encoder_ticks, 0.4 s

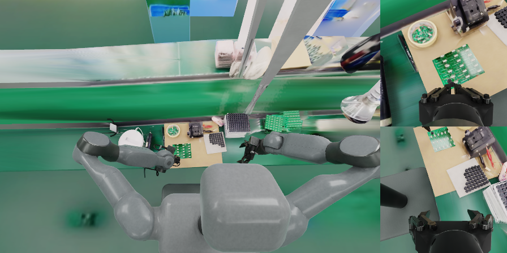R joints 70 40 -143 117 69 -13 -18, 356 -218 146, 8 33 -94, 97 -24 0, 89. L joints -25 -47 108 -113 -115 5 -42, 371 146 39, 35 -13 -93, -36 -93 -1, 9. Camera 5 60 1358, 40 0 -92, 0 -100 0
2846,2507,417,3379,2830,1903,1845,89,1766,1510,3273,764,742,2110,1566,9

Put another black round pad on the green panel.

2846,2507,417,3379,2830,1903,1845,89,1786,1506,3272,775,744,2097,1566,8
